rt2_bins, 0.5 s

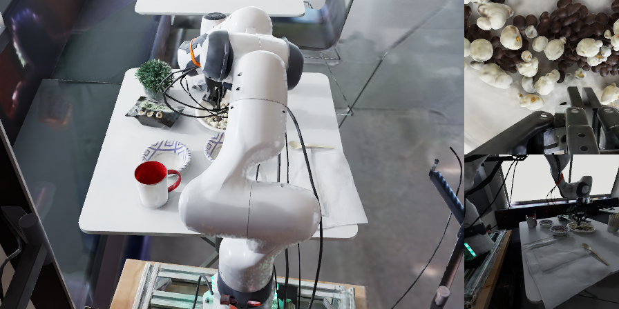R 706 169 22, 0 0 -100, -91 40 0, 7. Camera -565 -30 1063, 71 8 -70, 13 -99 1

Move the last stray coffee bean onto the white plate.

0 129 128 128 127 128 128 189
